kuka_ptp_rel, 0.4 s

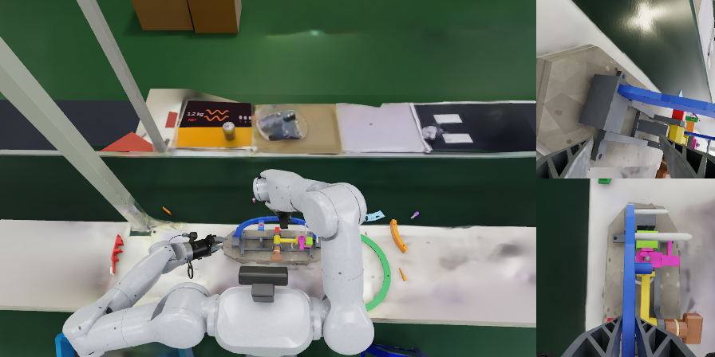R joints 51 -97 -61 -98 -90 -39 -44, 373 -69 241, 0 -25 -97, -100 -1 0, 7. L joints 123 -19 -86 -111 -129 32 0, 319 186 109, 42 -73 -55, 28 -47 84, 45. Camera -124 -32 1317, 53 4 -85, 3 -100 -2

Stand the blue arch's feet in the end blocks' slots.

R: PTP_REL {A1 -0.31, A2 -0.05, A3 -0.04, A4 0.08, A5 0.12, A6 -0.06, A7 0.23}
R: GRIP(0.0)
L: GRIP(45.4)
